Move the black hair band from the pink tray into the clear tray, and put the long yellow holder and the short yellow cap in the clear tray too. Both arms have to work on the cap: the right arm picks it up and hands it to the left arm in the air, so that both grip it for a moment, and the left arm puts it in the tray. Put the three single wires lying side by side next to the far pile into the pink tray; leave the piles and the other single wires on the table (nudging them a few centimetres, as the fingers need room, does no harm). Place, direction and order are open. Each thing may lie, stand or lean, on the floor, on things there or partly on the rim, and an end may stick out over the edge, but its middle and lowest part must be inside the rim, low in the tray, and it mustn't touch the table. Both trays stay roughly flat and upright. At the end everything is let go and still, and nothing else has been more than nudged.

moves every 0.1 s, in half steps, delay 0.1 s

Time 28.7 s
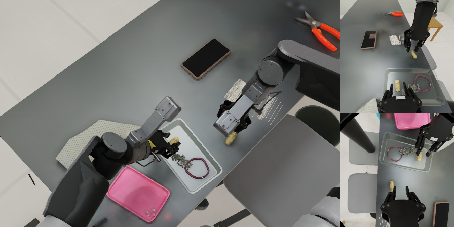C564 R539728349472595487427487567031e629667320 L502732341551574543565500424033e438665239

R519520485495492486500 L480466495e489494485
R517518489497496488500 L484472497e491498487
R511514491496498492500 L492482500
R509510490496498494500 L492488498
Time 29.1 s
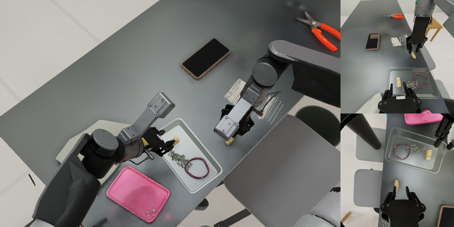C564 R542731347480597484423495564031e627661322 L499726340551574544565500424033e436663236

R508508492498498494500 L490486495
R510510493498496494500 L488484497
R508510492498496494500 L490486497
R506508492498496494500 L490486497
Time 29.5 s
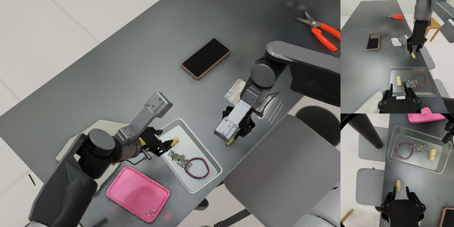C564 R543732346483597484423497563031e627660323 L497724339551574544565500424033e435662235

R506506492496496494500 L490486497
R506506494496498494500 L492488498
R504504496496498494500 L494492500
R504502496 L498496500
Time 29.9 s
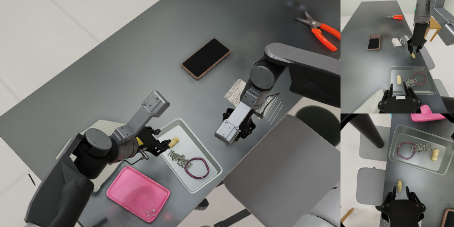C564 R544733346484597484422498562031e627660323 L496722339551574544565500424033e434661234

R504502496 L498496500
L498496502
L498496502
L498496502
L496496502
L496496502
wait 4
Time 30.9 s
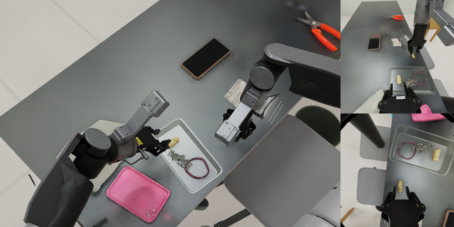C564 R544733345484597483422498562031e627660323 L496722339551574544565500424033e434661234

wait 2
R502510502500500500500
R502520504
R504534506500500500492
R504544508500498500492
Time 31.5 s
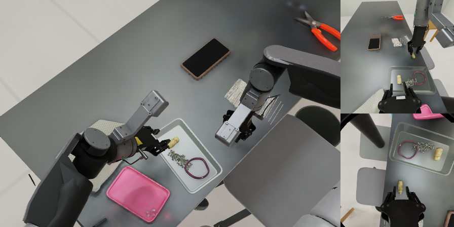C564 R545737346484597483421498562028e627660323 L496722339551574544565500424033e434661234

R504536504500498500495
R502522502
R500510502500500500476
R500506504500500500476
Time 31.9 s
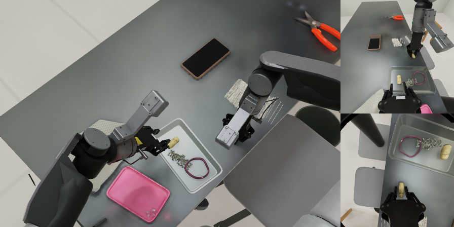C564 R545742346484597483421498561020e626660323 L496722339551574544565500424033e434661234

R500494504500502500484
R500484502500502498484
R500464502502500500484
R496448504e506504492
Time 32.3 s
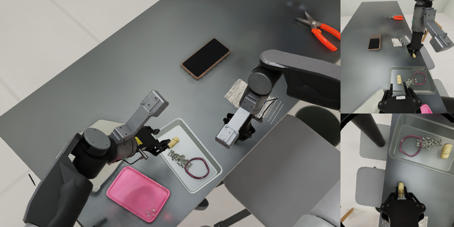C564 R546740346486597482421500561017e626660323 L496722339551574544565500424033e434661234

R496454506e506498494
R494466506
R500484500
R502494498
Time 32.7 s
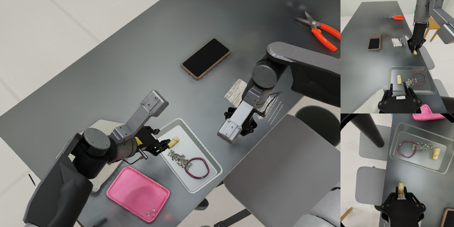C564 R545733346483597484421497561017e627660322 L496722339551574544565500424033e434661234

hold
hold
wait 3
R490500497500500500490 L492498496500498500536
R480500493 L482494491500496498536
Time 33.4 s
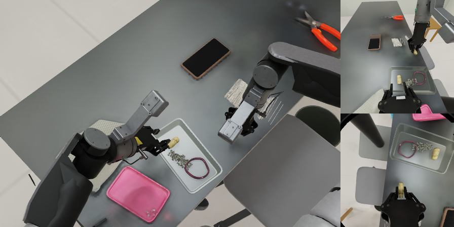C564 R545733346483597484421497562017e627660322 L495722339551574544565500424039e434661233

R461500486 L467488482502492498524
R449498483 L455484476504488498506
R443498479 L451484471504488498500
R441498481 L452484469504488498500
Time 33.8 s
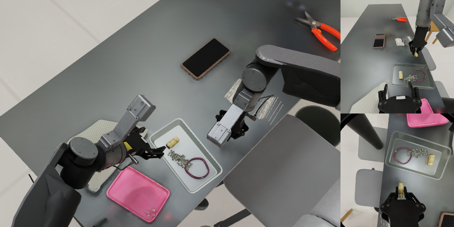C564 R538732344483597484422497562017e623660326 L488719335549572549570501428069e430661226

R439498481 L450484469504488498500
R439498481 L450484469504488498500
R441498481e450470533 L449482471504486498500e485514441
R441500483e448462531 L451482471504488498500e487516443
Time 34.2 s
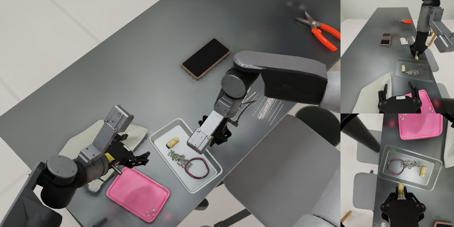C564 R525733338483597482421498562017e613658334 L477715329545570556577502436069e426661214

R440494491 L451484471504488496500
R438492491 L449484471504488496500
R449504487 L449484471504488496500
R455514486e449474519 L449484471504486498500
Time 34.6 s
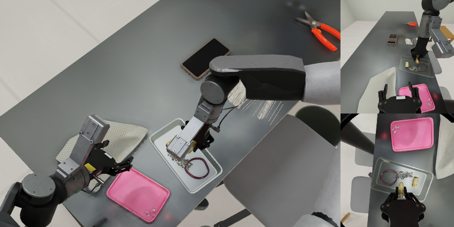C564 R513732335483597484421496562017e604653339 L466711324542567562582502443069e424662203

R471532488e459478514 L451484471504486498500
R484542497 L452484469504488498500
R494534500 L449484471504488496500
R500526500 L451484471504488496500
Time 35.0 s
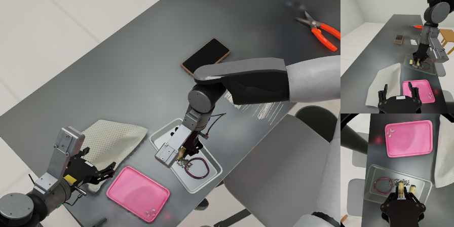C564 R509738333483597484421496561017e598651341 L457708319537564567586502450069e424662193

R500512502500500500514 L451484471504488498500
R500506502500500500511 L451484471504488498500
R502486504500500500509e500484498 L451482471504488496500e508510454
R504472504e504480496 L451482471506488496500e510512455
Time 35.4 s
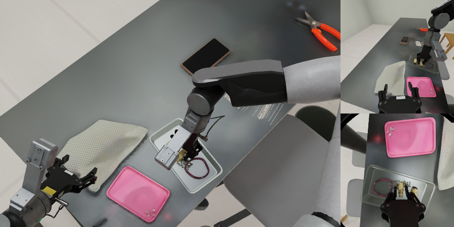C564 R509740333483597483421497562026e598651341 L446703313532561573591502458069e425662183

R513462517504500498493 L452486469504488498500
R527464521504502498493 L452486469504488498500
R536476532506504498495 L451484471504488496500
R542486534506504498500 L449484471504488496500
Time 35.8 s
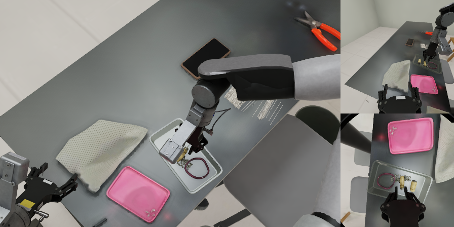C564 R514733337485598486422497562020e602649339 L435699307527557577594501467069e427662174

R544490534504504498500 L447484471504486498500
R542492534504504498500 L447484471504486498500
R542494536504504496500 L451484473504488498500
R544494536504504496500 L451484473504488496500
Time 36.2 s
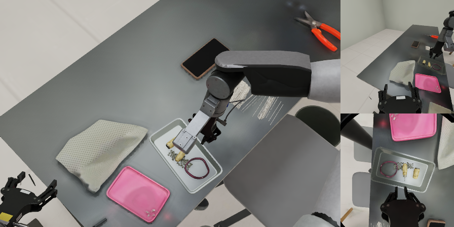C564 R523732343487599489423497563020e609651336 L425696301520555581597501475069e430661168

R544500538504504496500 L459488478502490498500
R544506536504504498500 L471494484502492498500
R544508536504506498500 L488498493
R546510535504506496500e525508481 L494500498
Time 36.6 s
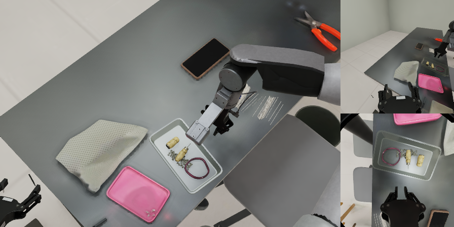C564 R532733350489599492424497565020e615654333 L419694298517553583598500480069e431661165

R544510534506504496500e523508483
R544508538506504496500
R542508538504504498500
R544510536504506496500
